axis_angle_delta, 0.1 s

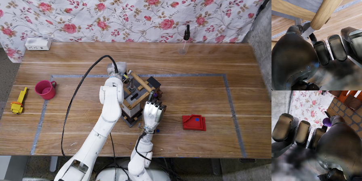R 574 -86 181, 95 -13 -28, -23 32 -92, 16, tips 3 -158 236, 3 -184 238, 9 -150 145, 31 -152 139, 49 -153 126. L 678 46 159, 15 -22 -96, 91 41 5, 20, tips -31 156 224, -30 186 222, -17 159 128, 3 163 122, 21 171 111. Camera 109 -12 1041, 49 1 -87, 2 -100 0

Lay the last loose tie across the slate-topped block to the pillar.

right position: 0.0 0.1 -0.5; rotation: 0.24 0.96 0.11 0.8; gripper: 0.0; thumb: 0.0 0.0 0.0; index: 0.0 0.0 0.0; middle: 0.0 0.0 0.0
left position: 0.0 0.0 0.0; rotation: -0.61 0.69 0.39 0.1; gripper: 2.3; thumb: 0.0 0.0 0.0; index: 0.0 0.0 0.0
